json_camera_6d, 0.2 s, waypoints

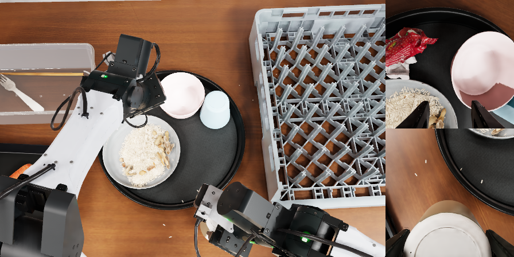R 52 180 746, -45 12 88, 42 -84 34, 62. L -100 -70 844, 13 -4 99, 90 -41 -13, 35. Camera 888, 0 -36 -93
{"right": {"position": [0.052, 0.180, 0.746], "rotation": [-0.785, -0.526, -0.328, 0.423, -0.842, 0.336], "gripper": 0.062}, "left": {"position": [-0.100, -0.070, 0.844], "rotation": [-0.408, -0.913, 0.014, 0.904, -0.406, -0.132], "gripper": 0.035}}

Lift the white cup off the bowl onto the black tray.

{"right": {"position": [0.063, 0.191, 0.772], "rotation": [-0.778, -0.546, -0.309, 0.454, -0.830, 0.324], "gripper": 0.058}, "left": {"position": [-0.093, -0.067, 0.858], "rotation": [-0.430, -0.903, 0.003, 0.898, -0.428, -0.105], "gripper": 0.036}}
